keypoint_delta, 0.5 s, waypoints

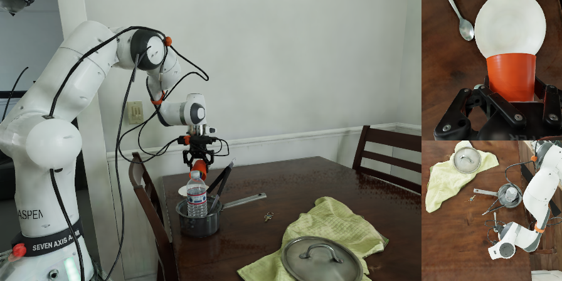R -71 385 1113, 0 100 -6, -98 1 22, 72. Camera 478, -1 21 98, 100 5 0

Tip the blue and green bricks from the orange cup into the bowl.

R477503426475490598553488576
